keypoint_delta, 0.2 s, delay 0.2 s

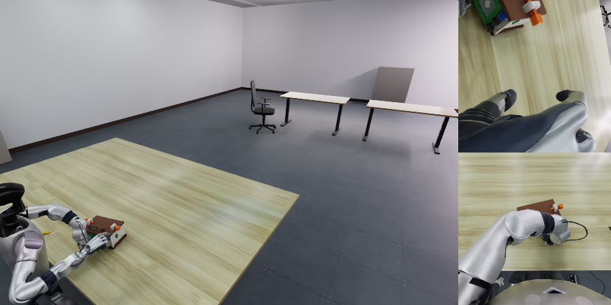R -605 894 935, 16 62 76, 54 -70 46, 42, tips -2 69 136, 0 124 134, -12 81 87, -26 81 86, -39 85 77. L -803 1061 1080, -28 47 84, 16 88 -45, 0, tips 6 88 128, 3 104 129, 12 82 88, 27 82 88, 40 85 79. Camera 1109, 0 41 91, 100 0 0

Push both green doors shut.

R500500500497503498502497502t500500500i500500500m500500500r500500500 L490491483508537480491467516t499495503i499506503m500500500r500500500l500500500
